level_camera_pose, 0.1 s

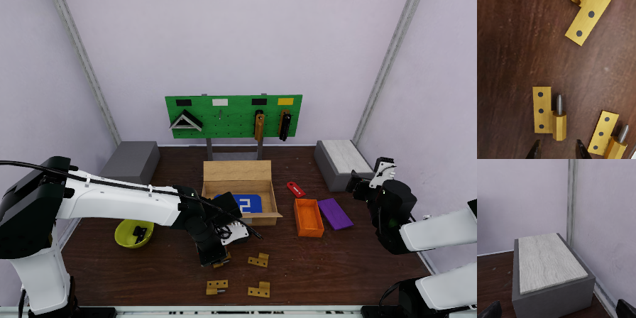R 419 494 518, 26 8 96, 97 2 -26, 94. L -58 611 314, 19 98 7, 32 1 -95, 29. Camera 664, 0 63 77, 100 0 0
R605624379526508596597502474094 L486653328519598507532501405029

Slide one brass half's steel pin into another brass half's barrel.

R605623380 L484657327518598507531501405030
